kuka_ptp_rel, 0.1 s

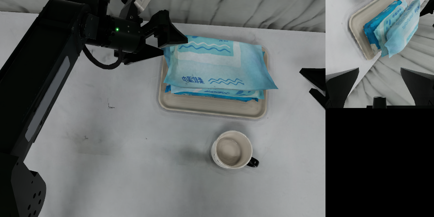R joints -13 114 76 -17 -44 28, 481 -232 132, 52 62 -58, 19 58 79, 81. L joints -8 143 122 -46 51 -24, 527 51 140, 14 -80 -58, -1 58 -81, 79. Camera 268 41 712, 22 2 -97, 10 -100 0

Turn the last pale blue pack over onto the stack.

L: PTP_REL {A1 1.69, A2 -6.73, A3 -10.01, A4 6.18, A5 -1.40, A6 -4.17}
L: GRIP(80.0)
